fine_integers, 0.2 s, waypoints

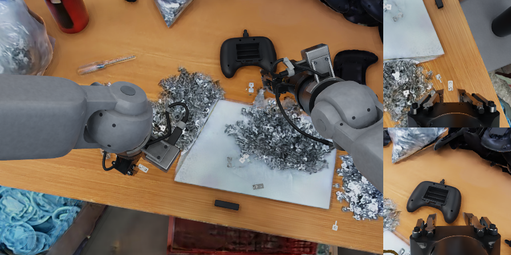R 639 -131 34, 54 35 -77, 53 -85 0, 51. L 389 102 25, 0 -1 -100, -93 36 -1, 25. Camera 164 -43 1038, 30 5 -95, 18 -98 0
63905,-13121,3376,-26730,-7714,-9731,5056,38898,10161,2462,-17715,25941,-123,2470

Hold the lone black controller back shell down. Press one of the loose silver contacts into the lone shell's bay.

64252,-13091,2269,-26801,-7670,-9754,4956,38727,10331,1722,-17719,25935,-120,1759
